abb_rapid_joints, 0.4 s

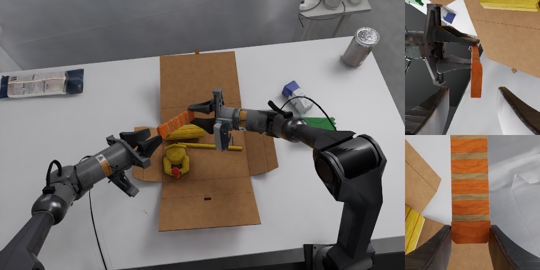R joints 32 119 -63 -67 -54 -23, 413 -2 142, 38 89 -24, 53 0 85, 33. L joints -4 83 -39 78 -49 103, 335 113 188, 55 -77 -33, 65 64 -40, 41. Camera -2 3 875, 43 -3 -90, -12 -99 -3
T_ROB_R: MoveAbsJ [31.9,118.7,-63.0,-66.8,-54.0,-23.3], vmax, fine, tool0;
T_ROB_R: g_MoveTo 33.2;
T_ROB_L: MoveAbsJ [-3.6,83.4,-38.6,77.8,-49.3,102.6], vmax, fine, tool0;
T_ROB_L: g_MoveTo 41.2;

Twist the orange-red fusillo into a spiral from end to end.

T_ROB_R: g_MoveTo 0.0;
T_ROB_L: MoveAbsJ [-7.5,86.9,-39.6,72.0,-46.6,106.9], vmax, fine, tool0;
T_ROB_L: g_MoveTo 39.9;
